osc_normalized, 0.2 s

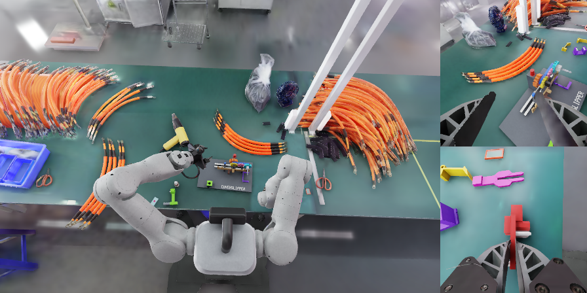R 296 -350 25, 21 -47 -86, -98 -15 -15, 6. L 468 94 289, 55 -55 -62, -80 -57 -20, 59. Camera -104 26 1395, 48 0 -88, 3 -100 1

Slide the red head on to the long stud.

[0.002, -0.001, 0.073, 0.000, 0.000, 0.000, 1.00, 0.000, 0.000, 0.000, 0.000, 0.000, 0.000, -0.43]
